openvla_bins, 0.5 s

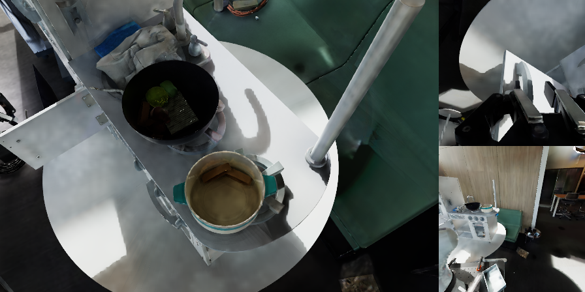R -523 -29 854, 52 51 69, 26 -86 44, 40. Camera 805, -1 -45 -89

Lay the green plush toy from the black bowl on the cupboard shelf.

128 88 47 130 103 112 118
